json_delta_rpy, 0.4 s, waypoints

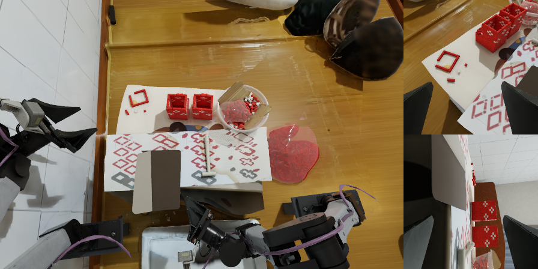R 61 69 39, 62 78 -6, 14 -4 99, 87. L 322 333 198, 58 -80 -14, -81 -59 0, 86. Camera 46 25 741, 33 -4 -94, -12 -99 0

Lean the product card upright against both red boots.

{"right": {"position": {"x": -3.5, "y": -1.3, "z": -15.4}, "rotation": {"roll": -2.0, "pitch": -0.4, "yaw": 1.6}}, "left": {"grip": 1.00}}
